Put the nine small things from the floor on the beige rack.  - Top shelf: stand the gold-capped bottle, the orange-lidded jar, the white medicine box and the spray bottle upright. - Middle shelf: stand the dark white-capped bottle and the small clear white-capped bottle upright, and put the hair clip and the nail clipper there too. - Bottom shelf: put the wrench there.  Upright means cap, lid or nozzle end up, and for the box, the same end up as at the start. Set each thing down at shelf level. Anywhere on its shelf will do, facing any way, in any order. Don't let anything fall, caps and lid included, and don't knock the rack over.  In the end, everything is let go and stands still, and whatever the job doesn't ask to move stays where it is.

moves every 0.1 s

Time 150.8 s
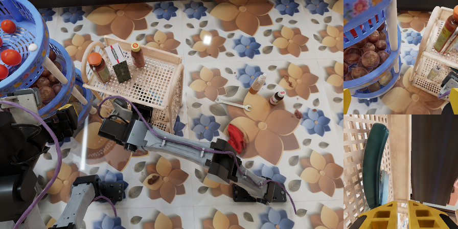C571 R477697333519530593509405528006 L422647304489556582599499513093

R489482462512495496500
R489485460510494496500
R491488461508494497500
R497493459502492501500
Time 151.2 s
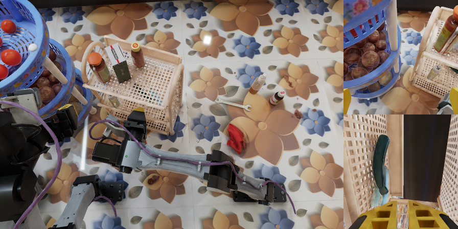C571 R472694319512521597505402520006 L422647304489556582599499513093

R502497457498490504500
R517498460492489508500
R527487464488489517500
R546482478481492526540
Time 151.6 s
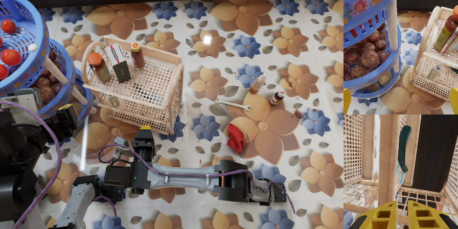C571 R480699306503526597498403526015 L422647304489556582599499513093

R558485490476494530540
R567494497472495531540
R568502502470496531523
R568506508470499531513
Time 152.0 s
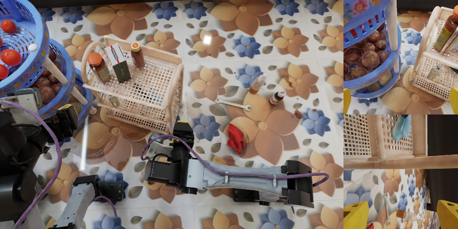C571 R507698305495547588521414547066 L422647304489556582599499513093

R566508510471500531500
R564509511474501530500
R562509512476502530500
R560508514481502530500
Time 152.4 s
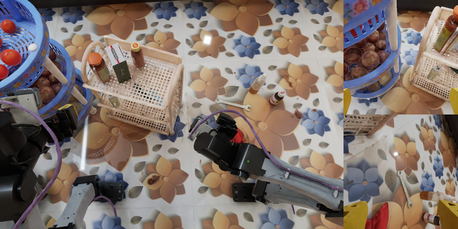C571 R537701312492564576549436559067 L422647304489556582599499513093

R557508515484503530500
R553507513491502531500
R548505512497501531500
R541503511505499532500
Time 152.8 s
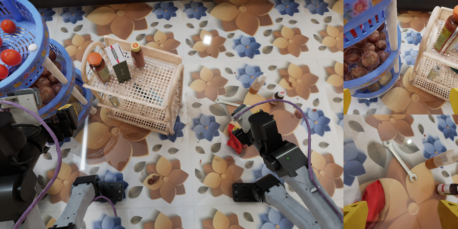C571 R567708316494572569578460549067 L422647304489556582599499513093

R536498512512498531500
R532494514520497531500
R532490517526497529500
R535488523532496527500
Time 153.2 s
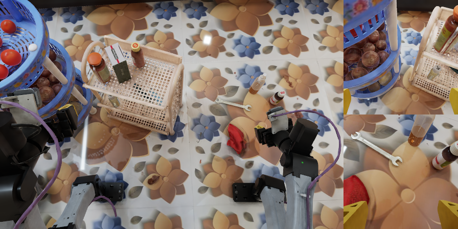C571 R588717316491567574596485525067 L422647304489556582599499513093

R537485530537495524500
R534484540537493517500
R532483545536491511500
R526476548534491504500
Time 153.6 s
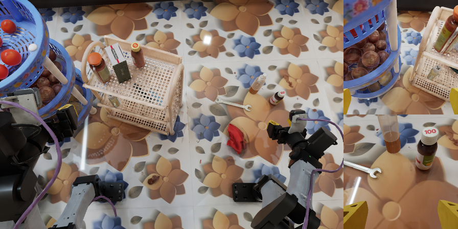C571 R602727324484552584599508513067 L422647304489556582599499513093

R525471548533492498500
R521467545530493494500
R518470541527493492500
R512468533523492492500
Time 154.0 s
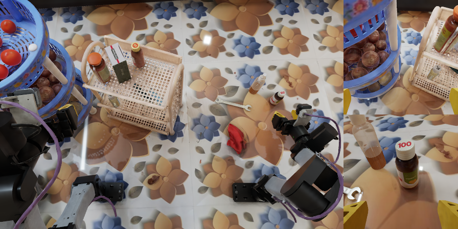C571 R610732334485541590599512512067 L422647304489556582599499513093

R508466529521492491500
R503461523519491490500
R499463518517491491500
R496467513515491493500
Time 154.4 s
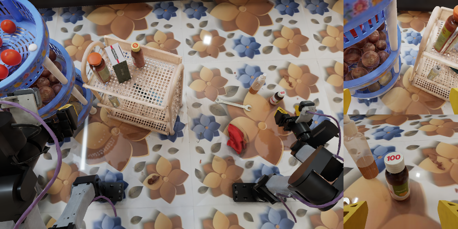C571 R613730338486535593599508512067 L422647304489556582599499513093

R495470511513491494500
R494472510512491494500
R493473509511491494500
R493473509511491494500
R493473509511491494500
R494473509511491494500
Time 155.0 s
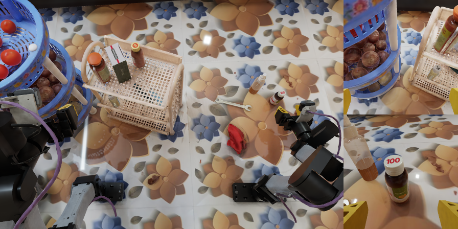C571 R613729338486534593599507512067 L422647304489556582599499513093

R494473509511491494500
R494475508511491495500
R494477507510492495500
R494478507510492495500
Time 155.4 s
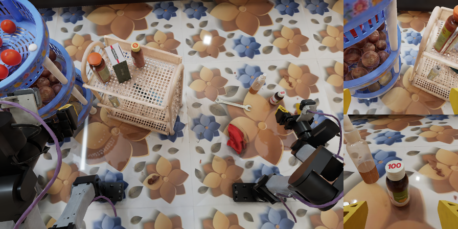C571 R613728339485533593599506513067 L422647304489556582599499513093

R494480506509493495500
R494480506509493496500
R494481506508493496500
R494481505508493496500
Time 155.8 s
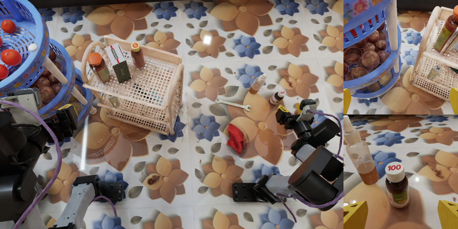C571 R613727339486532594599505513067 L422647304489556582599499513093

R494482505508493496500
R494482505508493496500
R494482505508493496500
R494482505508493496500
R494482505508493496500
R495483505507493496500
R496487504506495497500
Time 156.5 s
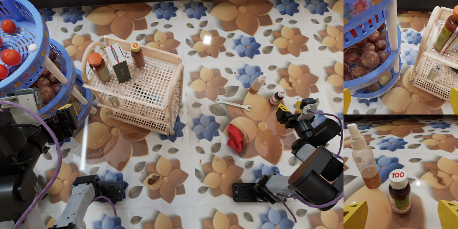C571 R612724340482528594598503517067 L422647304489556582599499513093

R497491502504497498500
R497495501502498499500
R498498500
R498498500
R499498500
R499498500
R496503500
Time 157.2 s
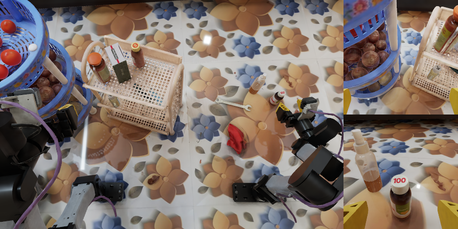C571 R612723341481526595598501519067 L422647304489556582599499513093

R494509500500499501500
R493513504
R493519507500500502500
R493522509501501503500
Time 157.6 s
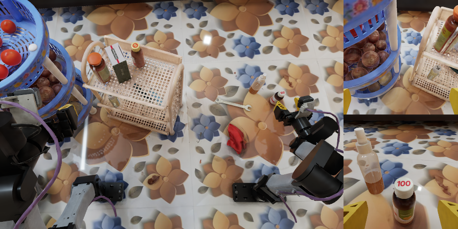C571 R610725343478524594597501523067 L422647304489556582599499513093

R495521511502502502500
R499517513503504501500
R503512517505504499500
R505509515505505499500
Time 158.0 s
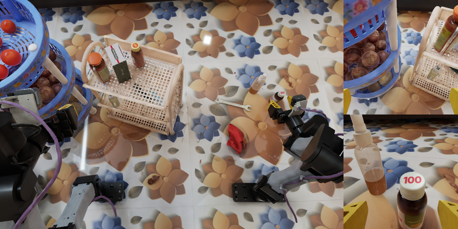C571 R607732348476522594597503524067 L422647304489556582599499513093

R506507515505505499500
R507505514505505499500
R506506513504505499500
R506506510503505499500
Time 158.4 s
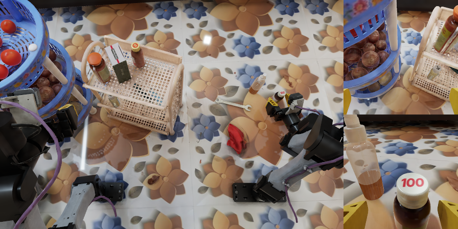C571 R607734351475518595597502525067 L422647304489556582599499513093

R505506508502505499500
R506503505502505500500
R507503503501505500500
R507503501500505500500
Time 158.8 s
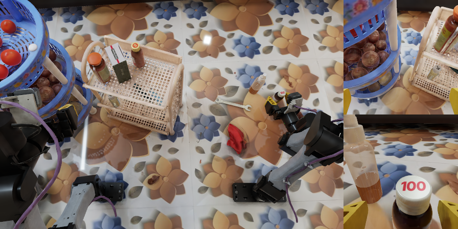C571 R607734353476516596597500524067 L422647304489556582599499513093

R506503501499504500500
R506505501498504501500
R506505501498504501500
R506505500498504501500
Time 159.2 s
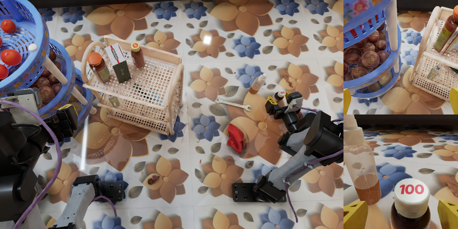C571 R607734353476515596597499524067 L422647304489556582599499513093

R505506500498504501500
R505506500498504501500
R505506500498504501500
R505506500498504501500
R505506500498504501500
R505506500498504501500
R503505499498503501500
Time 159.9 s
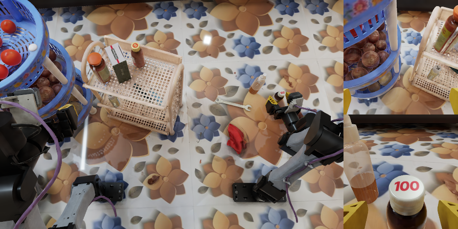C571 R608735353479516596598500522067 L422647304489556582599499513093

R502503499
R501502499
R500502499
R500502499
R500502499
R499502499
R499502499
R499502499
R499502499
R500501499
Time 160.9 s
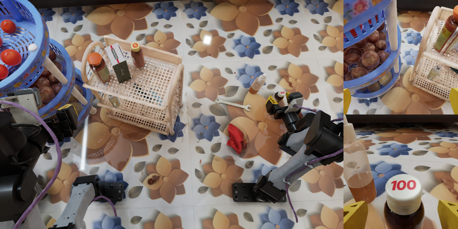C571 R608735354480517597598500520067 L422647304489556582599499513093

R499502498
R500502498500500501495
R500501499500500501495
R499501499500500500490
R500500499500500500490
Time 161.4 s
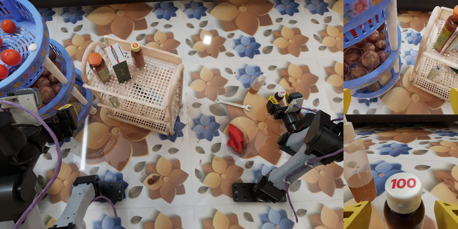C571 R608736353480517597598501520057 L422647304489556582599499513093

R500500499500500500490
R500500499500500500490
R500500499500500500490
R500500499500500500490
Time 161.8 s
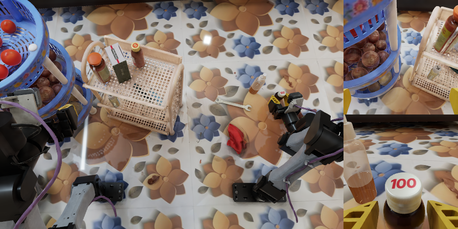C571 R608736353480517597598501520043 L422647304489556582599499513093

R500500499500500500490
R500500499500500500490
R499500499500500500490
R499500499500500500495
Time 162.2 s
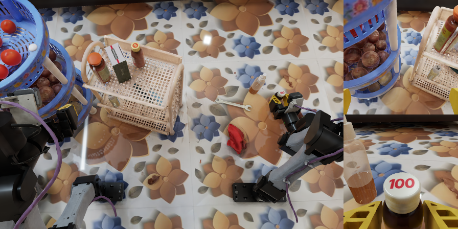C571 R608736353480517597598501520036 L422647304489556582599499513093

R500500499500500500495
R499492498499500500495
R498485498499500500505
R491468493497499501500
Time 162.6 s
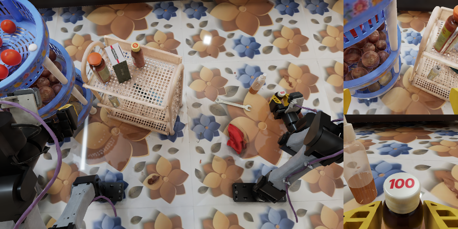C571 R608734353480518596598502520036 L422647304489556582599499513093

R484453488497498502500
R469441482496496501500
R458442478493494502500
R444458471488493504500
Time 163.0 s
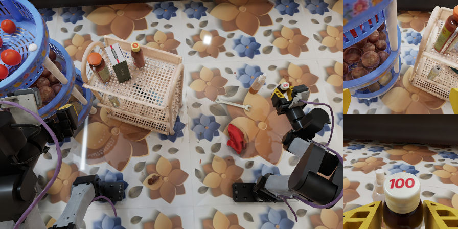C571 R599709350475513596597496525036 L422647304489556582599499513093

R438473466484493505500
R434488462481494506500
R433496460480495506500
R434497459481496505500
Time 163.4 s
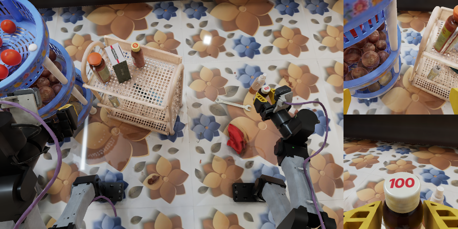C571 R574699338462520591592501538036 L422647304489556582599499513093

R437494460483498503500
R440489461487500502500
R443484463491502501500
R447483464495505501500
